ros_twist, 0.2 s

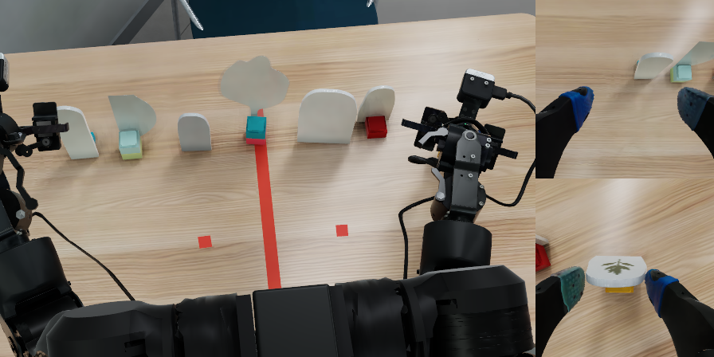R 392 -315 104, 57 -27 -78, -42 -91 0, 47. L 415 318 222, 67 -2 -74, -3 -100 0, 71. Camera -154 39 1120, 44 -5 -90, -11 -99 0

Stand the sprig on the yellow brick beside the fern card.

right_twist: {linear: {x: 0.117, y: 0.028, z: -0.001}, angular: {x: -0.04, y: -0.17, z: 0.59}}
right_gripper: {position: 0.002}
left_twist: {linear: {x: 0.000, y: 0.000, z: 0.000}, angular: {x: 0.00, y: 0.00, z: 0.00}}
left_gripper: {position: 0.071}
